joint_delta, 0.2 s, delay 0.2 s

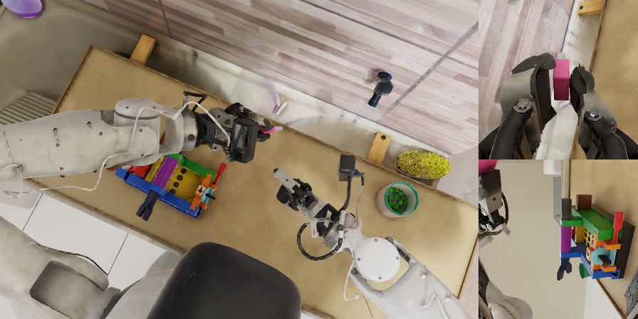R joints -123 37 120 -132 93 -18 6, 358 -10 187, 35 91 -20, 1 -22 -98, 120. L joints 105 42 -118 -125 9 -7 6, 423 51 252, 49 -78 -40, -81 -23 -54, 12. Camera 189 1 1060, 19 8 -98, 40 -91 0

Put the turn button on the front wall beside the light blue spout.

R551567523510526596532501 L509481528553706416622488
